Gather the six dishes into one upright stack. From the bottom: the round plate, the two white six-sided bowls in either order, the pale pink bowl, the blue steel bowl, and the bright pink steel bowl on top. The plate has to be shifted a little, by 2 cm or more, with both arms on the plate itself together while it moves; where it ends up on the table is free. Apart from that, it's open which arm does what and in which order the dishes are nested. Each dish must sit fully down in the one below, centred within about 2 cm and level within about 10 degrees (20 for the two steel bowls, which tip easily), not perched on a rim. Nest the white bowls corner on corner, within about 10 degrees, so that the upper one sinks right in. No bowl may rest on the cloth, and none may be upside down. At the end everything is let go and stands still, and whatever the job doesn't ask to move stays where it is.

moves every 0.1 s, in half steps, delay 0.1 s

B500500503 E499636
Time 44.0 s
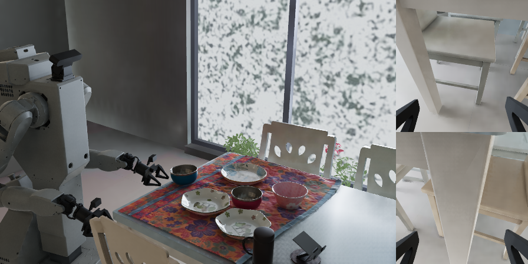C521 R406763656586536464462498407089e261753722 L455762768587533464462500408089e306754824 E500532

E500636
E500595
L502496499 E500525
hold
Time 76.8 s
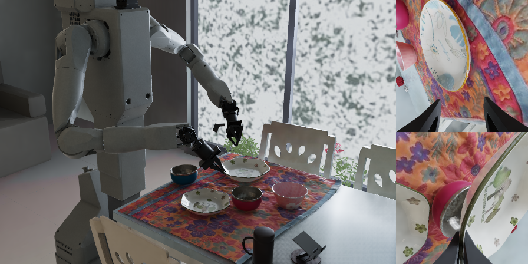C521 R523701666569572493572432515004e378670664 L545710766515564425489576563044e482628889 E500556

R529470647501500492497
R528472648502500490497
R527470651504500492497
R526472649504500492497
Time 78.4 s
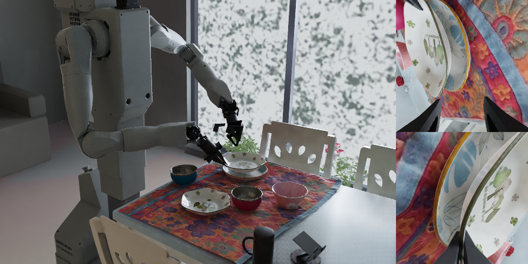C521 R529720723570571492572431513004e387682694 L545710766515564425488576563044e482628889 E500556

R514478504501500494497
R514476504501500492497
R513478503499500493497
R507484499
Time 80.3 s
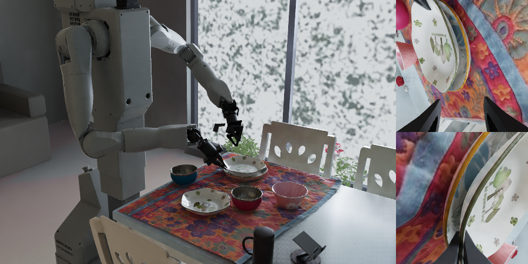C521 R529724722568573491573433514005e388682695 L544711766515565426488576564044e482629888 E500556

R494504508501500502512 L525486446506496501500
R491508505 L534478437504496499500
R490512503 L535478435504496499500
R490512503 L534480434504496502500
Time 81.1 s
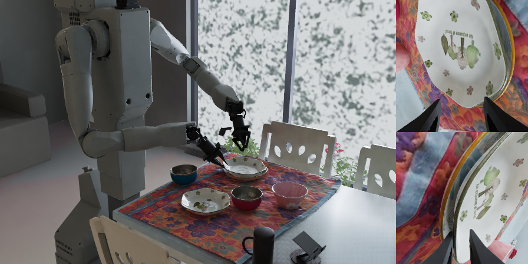C521 R528721724568573492573433513017e387682695 L551710745515574434483568572044e488645872 E500556

R482490497 L525492446510496502500
R465466495 L536488430510496502500
R471476496 L536474414503496500500
R457464494 L538476417506494501500
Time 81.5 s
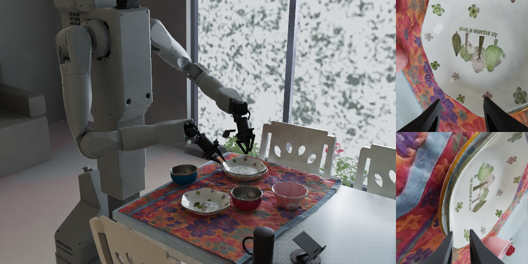C521 R525716725569572492572432513017e385682693 L555710736515578439480562576044e492652861 E500556

R465486492 L535482425507494502500
R454460463503502503505 L534482421510496502500
R468474464503502503505 L530482426508496501500
R458450442503504500500 L537480418507494502500
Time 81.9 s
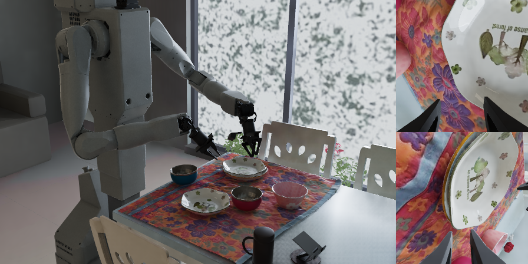C521 R519709722569572493572432512020e380681690 L560709722515583446477556579044e497658846 E500556

R468476461 L530480426507496502500
R448484439504500502505 L534482421507496502500
R460508450503500503505 L529484430507496502500
R435510424503502503500 L535484420510494502500
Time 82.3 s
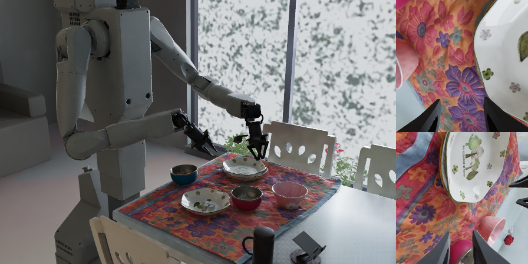C521 R514702713570571494571431509024e374680683 L566707709514586452473550582044e502661829 E500556

R456508448 L527484429508496501500
R439508431503502503505 L532480415507496502500
R457510447503502503505 L525482436505496503500
R438510427503502503500 L533484429510494502500
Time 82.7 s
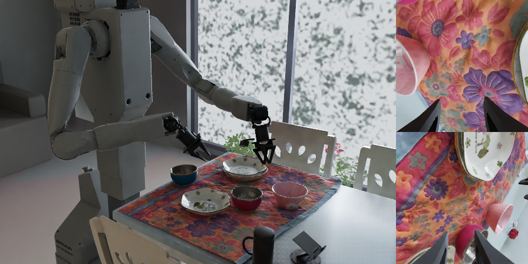C521 R506702701571571494571430507029e363677677 L570707696514590458470544585044e506661811 E500556

R454512447 L522484441507496502500
R436512428503502503505 L525488439507496502500
R423510403507504502505 L523484430507498502500
R405520384507504502507 L521492447508496501500
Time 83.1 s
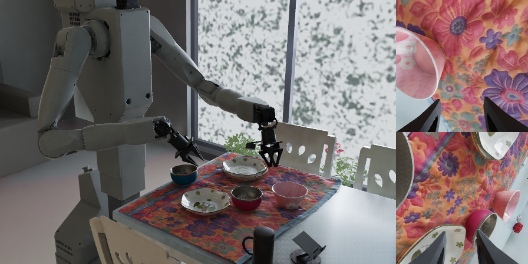C521 R497702689571570495570429503033e352672671 L575706685513592464467538586044e509658796 E500556

R400532370502506506505 L515482455503498500500
R404546388504504505507 L505486475
R411550400505502503505 L506498498
R420552418505502506505 L501504507
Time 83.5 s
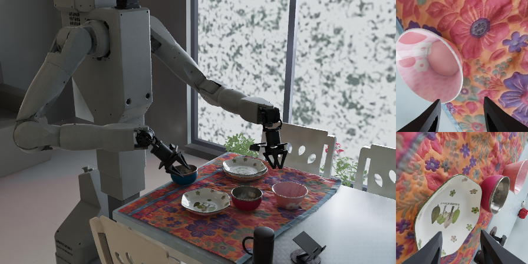C521 R482703665574568495568426499041e334663663 L577703676513593465466537587044e511655786 E500556

R433546431504502507500 L501502507
R455530454 L502502506
R469520468 L502502506
R481514487
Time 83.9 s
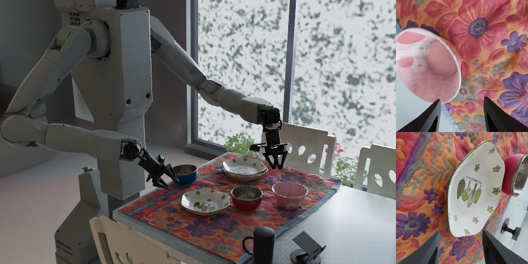C521 R472710653572569496569428497044e326656660 L577703677513593466466537587044e511655786 E500556

R487510497
R490508498
R490506498
R490506498
R492508499
R494506499
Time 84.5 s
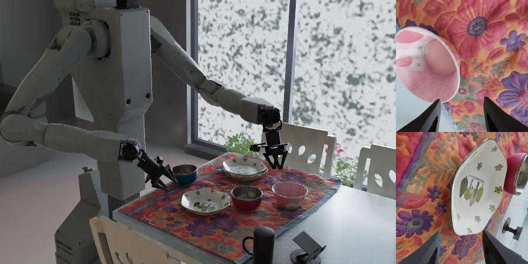C521 R472711652572569496569428497044e325656660 L577704677513593466466536587044e511655786 E500556

R496502498
hold
hold
hold
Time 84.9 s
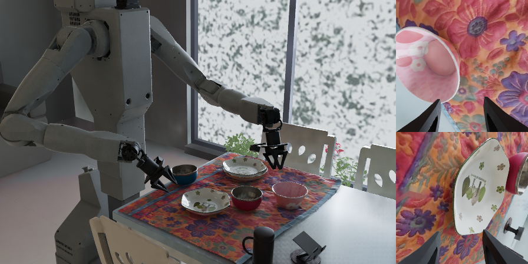C521 R471711652572570496570428496044e325656660 L577704677513593466466536587044e511655786 E500556

hold
R509514498501502502500
R520530496
R533546493
R547548501503500500500
R548538499502502499496
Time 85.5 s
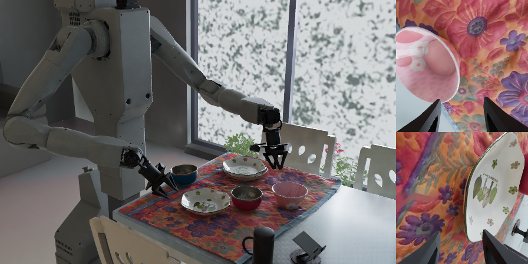C521 R473720651569572496572430495044e329659662 L577704677513593466466536587044e511655786 E500556

R546526496
R537516498499500498483
R531512500499500498486
R522502498499500498468
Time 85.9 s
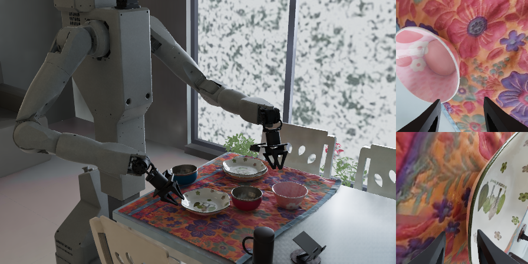C521 R479726650569572496572431494029e336664664 L577704677513593466466536587044e511655786 E500556

R514498501500500497476
R505498503499500498489
R501500502
R496482501
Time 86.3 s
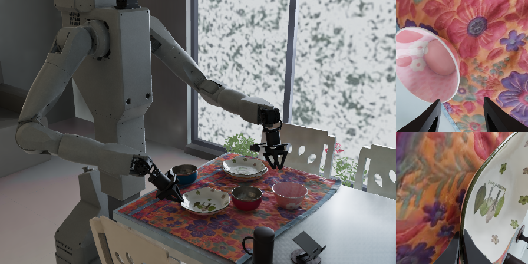C521 R481726650570572496571430495004e337665664 L577704677513593466466536587044e511655786 E500556

R491464502
R488426507500498497497
R494388499499496493497
R510356497497494490497
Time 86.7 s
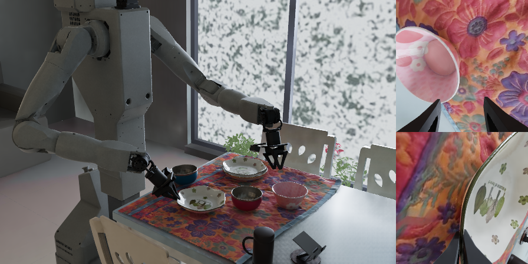C521 R477723653567574498574433494004e334663663 L577704677513593466466536587044e511655786 E500556

R525342495496494488497
R540372527497494490497
R554400554498494491497
R576438587499492493497
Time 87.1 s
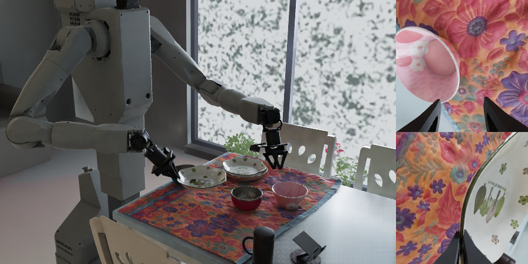C521 R478701653568574498574432498004e334658658 L577704677513593466466536587044e511655786 E500556

R593456615500490490497
R602464626501492489497
R603464623501494489497
R605462613501494489497
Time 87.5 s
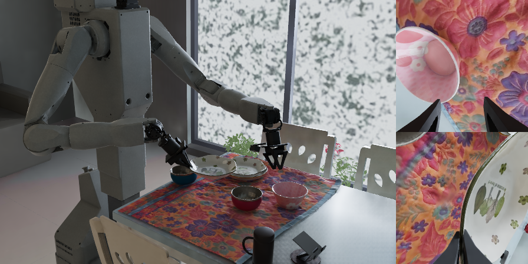C521 R491699676566575503575433502004e347667664 L577704677513593466466536587044e511655786 E500556

R604462609501494489497
R600474610500494490497
R598482611500494490497
R594502609501494492497
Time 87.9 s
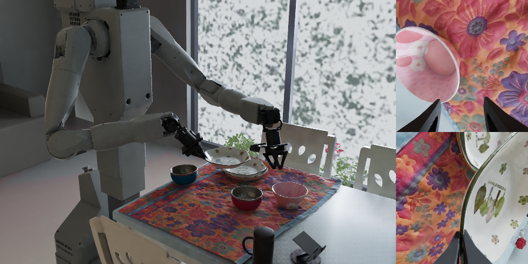C521 R507700697567574505574433506004e365675673 L577704677513593466466536587044e511655786 E500556

R592514606502494490497
R587524597502496490497
R579526590501496492497
R563522565501496492497
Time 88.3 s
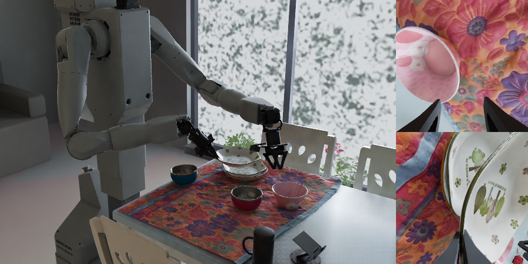C521 R520709717567574509573433508004e379680684 L577704677513593466466536587044e511655786 E500556

R550518542500498490497
R534508513498500491497
R523502502499500493497
R518486500501500492497
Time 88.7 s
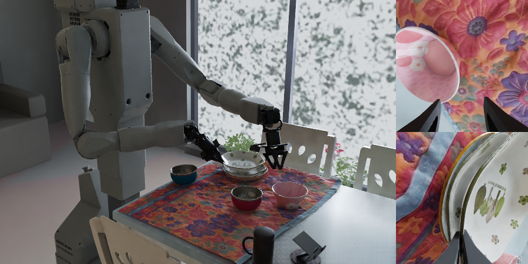C521 R526718724567574509573432509004e384681691 L577704677513593466466536587044e511655786 E500556

R518476503501500492497
R517472505501500492497
R517472505501500492497
R517474505501500492497
R517472505501500492497
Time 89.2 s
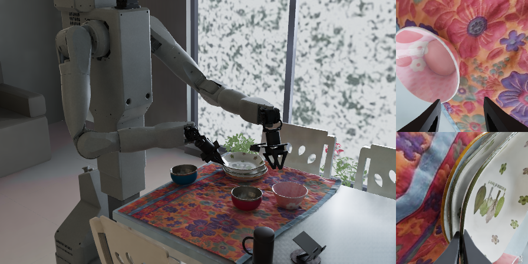C521 R526718724568573509573432509004e384681691 L577704677513593466466536587044e511655786 E500556

R513476503
R510482502
R506490501
R503494497
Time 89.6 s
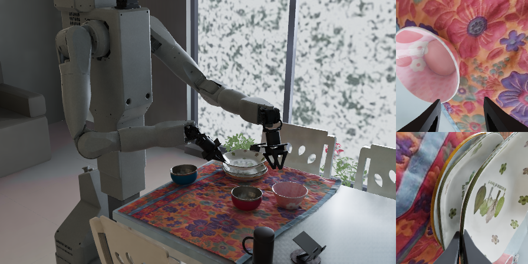C521 R527716725569571510571430509004e385681691 L577704677513593466466536587044e511655786 E500556

R502496499
R502496499
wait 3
R497502497498498507497 L505512491
R495506497497496513497 L509528482501500502500
R496512498497496513497 L513544474
R500518503499498508497 L507548464
